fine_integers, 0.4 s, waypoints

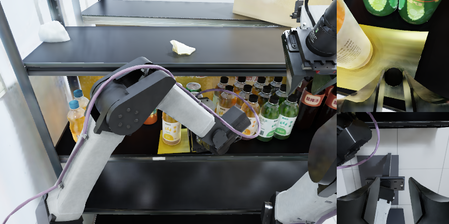R 189 -277 612, 48 -1 -87, -1 -100 1, 47. L 349 -91 320, 85 23 -47, 25 -97 -1, 28. Camera -243 1 862, 81 -1 -59, -1 -100 0
18878,-27667,61226,30304,-139,7833,4707,34857,-9130,32022,-25566,-3143,-15378,2775

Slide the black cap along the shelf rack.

20328,-20924,59583,31619,2655,11207,4702,32480,-7764,36372,-26514,-3911,-15738,0
